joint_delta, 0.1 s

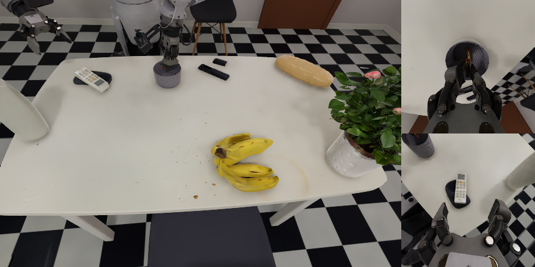R joints -32 15 -23 -130 -43 6 -11, 244 -281 135, 62 48 -62, 65 -76 6, 99. L joints 38 -55 -16 -105 40 -12 -75, 320 78 79, 4 -18 -98, -97 -22 0, 9. Camera 990 -12 541, -56 21 -80, 27 96 6

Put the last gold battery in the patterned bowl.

R500500500500500500500501 L497482546546519503547491
